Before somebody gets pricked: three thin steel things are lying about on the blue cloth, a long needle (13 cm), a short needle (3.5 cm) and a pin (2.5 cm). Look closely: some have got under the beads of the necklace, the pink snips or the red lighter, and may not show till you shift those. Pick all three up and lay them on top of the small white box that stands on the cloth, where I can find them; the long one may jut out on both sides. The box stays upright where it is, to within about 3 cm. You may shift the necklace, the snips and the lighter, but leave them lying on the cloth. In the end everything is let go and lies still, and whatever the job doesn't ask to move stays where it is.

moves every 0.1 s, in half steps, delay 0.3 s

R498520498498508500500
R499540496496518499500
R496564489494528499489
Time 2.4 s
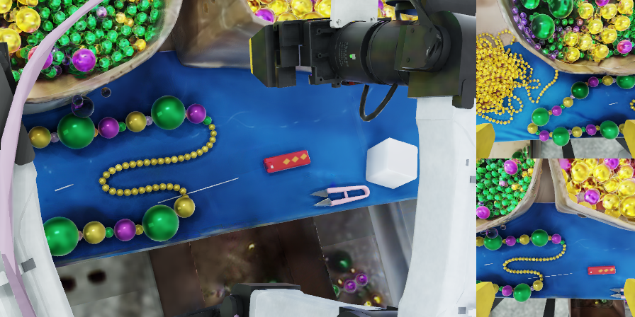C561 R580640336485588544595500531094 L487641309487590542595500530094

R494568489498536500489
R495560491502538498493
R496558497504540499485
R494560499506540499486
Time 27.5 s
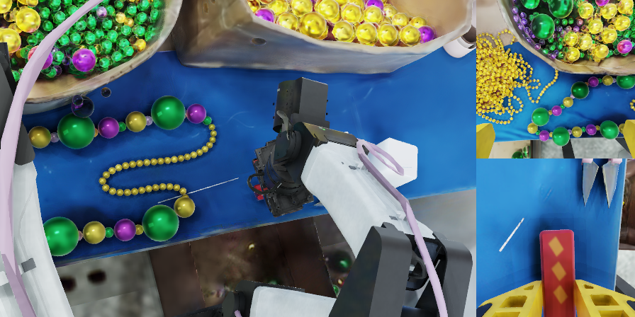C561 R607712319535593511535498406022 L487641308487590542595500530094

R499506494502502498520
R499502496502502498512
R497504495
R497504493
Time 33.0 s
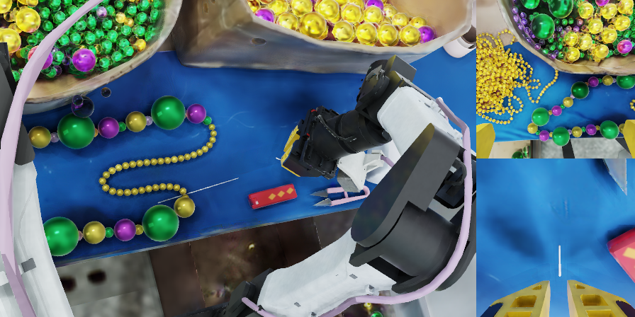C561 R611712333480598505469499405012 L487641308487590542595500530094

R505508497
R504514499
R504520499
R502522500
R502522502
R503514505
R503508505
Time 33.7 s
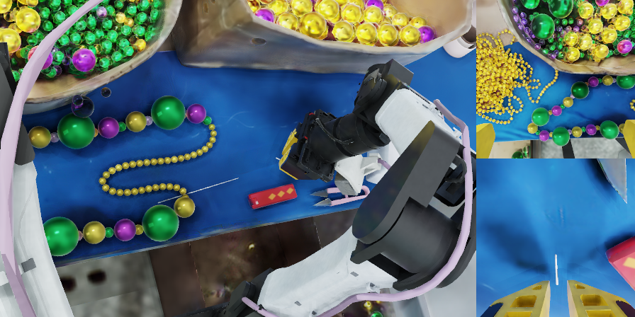C561 R611715332480598504468498405012 L487641308487590542595500530094

R503506505
R503506505
R503508505
R503508505
R503508505502500500495
R503508505502500500495
R502508502
R500508498
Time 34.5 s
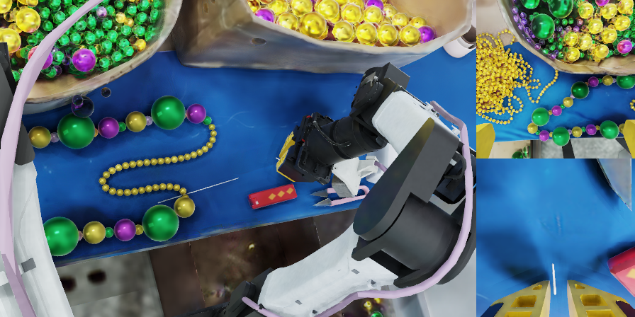C561 R611716333480598505468498405009 L487641308487590542595500530094

R501508496498498500496
R501508496
R501510496
R501510494
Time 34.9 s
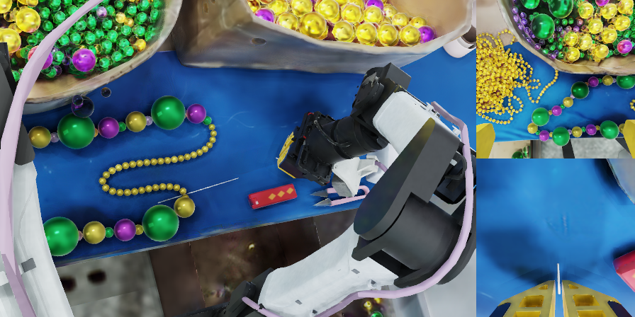C561 R611716333479598507468500405000 L487641308487590542595500530094

R501502494
R499494494
R501482494
R505470497
R510458498
R519446497
R525444498
R523446495
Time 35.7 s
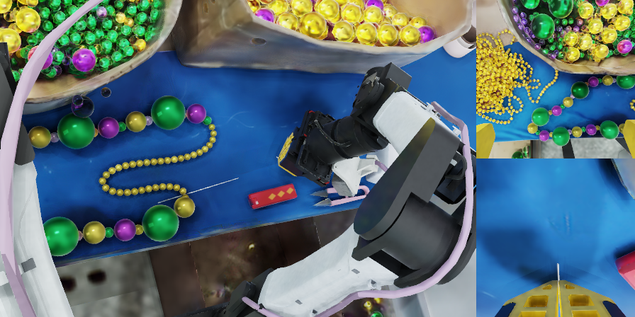C561 R611715333479598506468499405000 L487641308487590542595500530094

R513456492
R505466493
R499472492
R501472494
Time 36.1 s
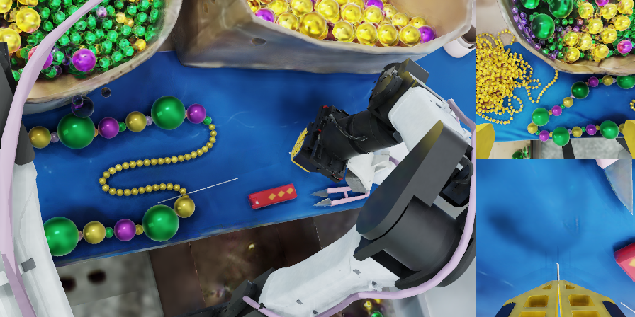C561 R615710334479598507467499406000 L487641308487590542595500530094

R503472496
R503472496
R502476498
R503482496
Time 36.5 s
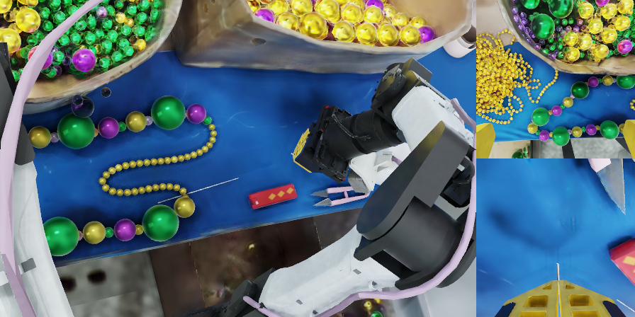C561 R615710334478597505468498405000 L487641308487590542595500530094

R502488498
R502496498
hold
hold
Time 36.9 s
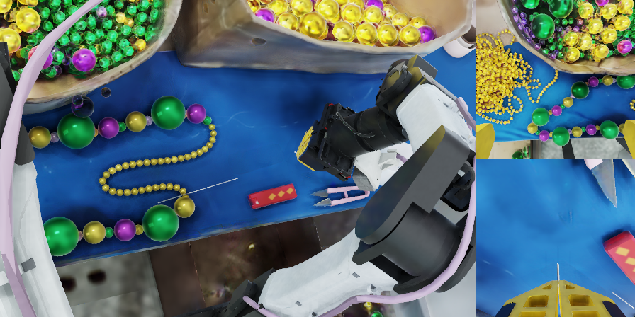C561 R615707333479598505469498405000 L487641308487590542595500530094

hold
R514488504500498498500
R527474506500492498500
R551464510500484500500
R568466508498476502500
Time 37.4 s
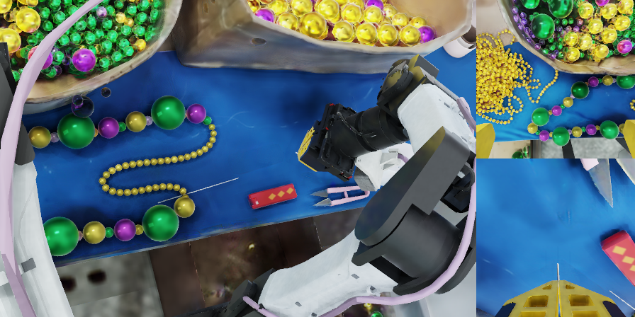C561 R615707333479598505469498405000 L487641308487590542595500530094

R567480500493474503500
R564492493489468506500
R560494493489466506500
R567492498491464507500
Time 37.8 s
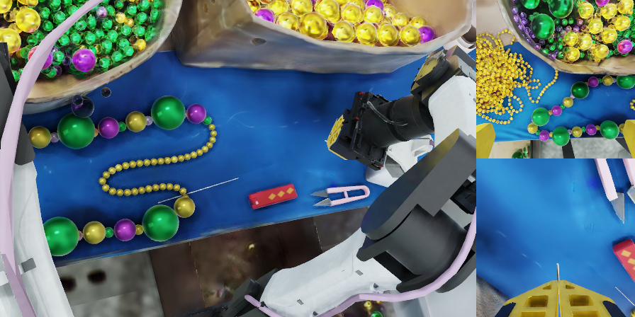C561 R628698337483598509475504403000 L487641308487590542595500530094

R545500495491470507500
R546508493491470509500
R548514493489470508500
R555514500491470509500
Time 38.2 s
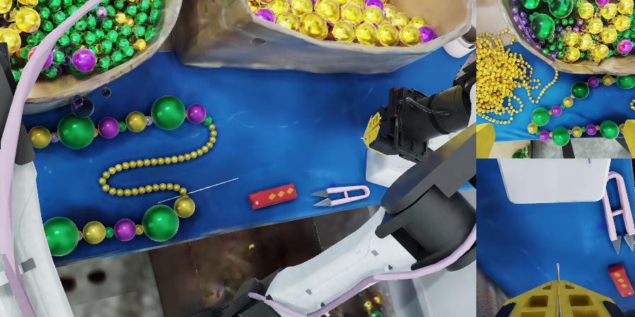C561 R640694339483598506488504401000 L487641308487590542595500530094

R549516497493474507500
R533520495493476509500
R523522495493480509500
R521524497493482509500
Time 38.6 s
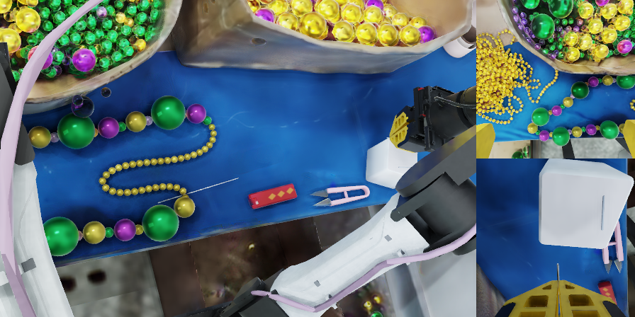C561 R650693340482598502501502400000 L487641308487590542595500530094

R519526497493486509500
R515526496493488507500
R511524496493490507500
R507530497493492507500
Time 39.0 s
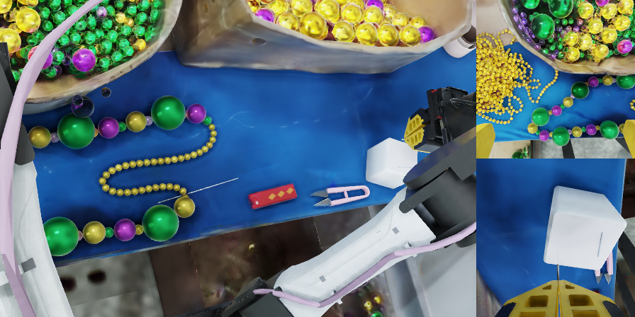C561 R655693340481598500509502400000 L487641308487590542595500530094

R504536499493494507500
R502540498495496507500
R500538498495498507500
R500532500495500505500
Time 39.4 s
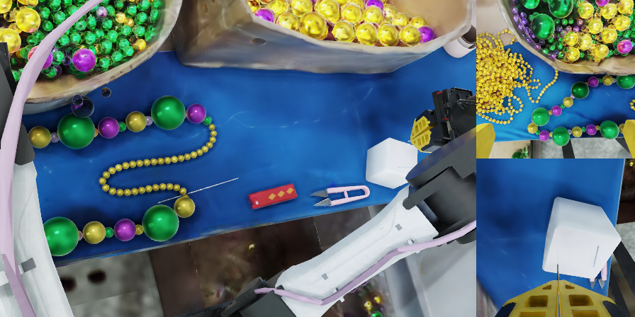C561 R658693340481598498513501401000 L487641308487590542595500530094

R498532500495500505500
R498532502495500505500
R498530502495500505500
R498532502495500505500
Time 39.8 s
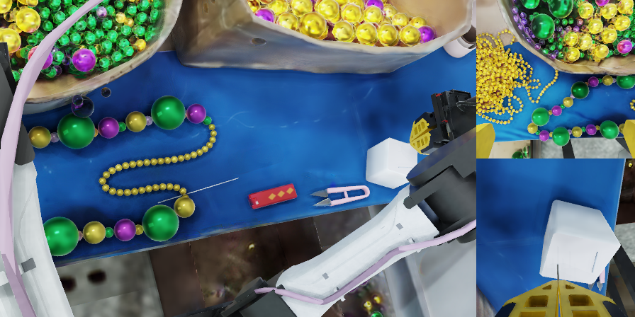C561 R658694340481598498514500401000 L487641308487590542595500530094

R498528502497500506500
R498518502
R498506502
hold
hold
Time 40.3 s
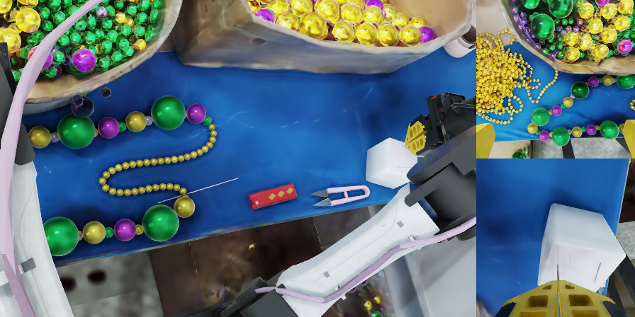C561 R658698340479598496514499401000 L487641308487590542595500530094

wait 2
R494504499
R490506499
R492506499
R496500501
R500494502503500496514
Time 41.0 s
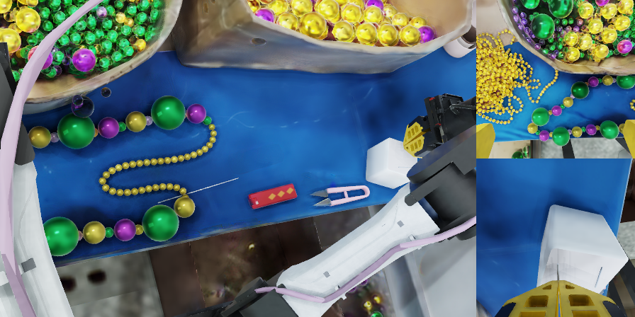C561 R657699339478597495514498401000 L487641308487590542595500530094

R502494502503500496510
R502494502503500496507
R501494504
R501494504
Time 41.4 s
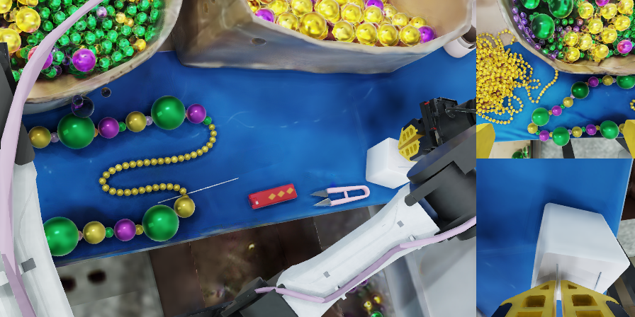C561 R657700338477597494514497401011 L487641308487590542595500530094

R501492504
R501482504
R499470504
R478470497503498494500
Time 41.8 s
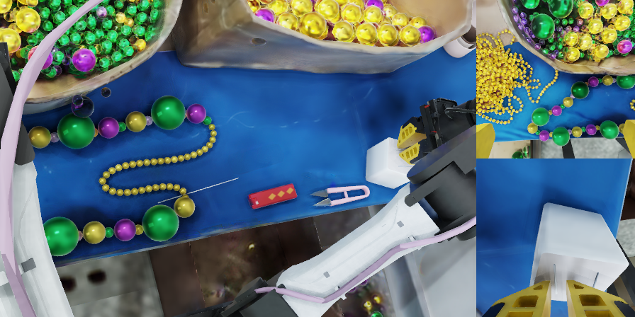C561 R657700338478597494514497401011 L487641308487590542595500530094

R457470492503496490500
R430474483504494488500
R418480484504492486500
R425484489507492481500
